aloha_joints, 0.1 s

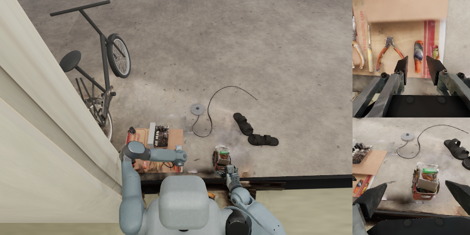R joints -115 32 43 138 60 -19 29, 383 -282 283, 82 9 -57, 12 -99 1, 101. L joints -21 -78 97 -83 -152 3 -56, 496 53 78, 28 13 -95, 0 -99 -14, 33. Camera -102 11 1548, 57 2 -82, 0 -100 -2
[-0.360, -1.354, 1.697, -1.448, -2.657, 0.055, -0.976, 0.32, -2.008, 0.555, 0.755, 2.415, 1.046, -0.323, 0.498, 1.00]

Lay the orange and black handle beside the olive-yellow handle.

done
